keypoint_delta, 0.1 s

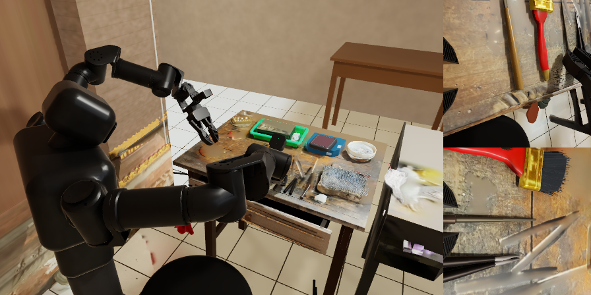R 212 749 959, 34 74 58, 87 0 -50, 24. L -39 670 1127, 50 74 -45, -67 0 -74, 24. Camera 765, 0 53 85, 100 0 0

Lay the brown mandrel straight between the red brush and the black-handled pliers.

R500492499496502501504502497 L500500500497500496503500503
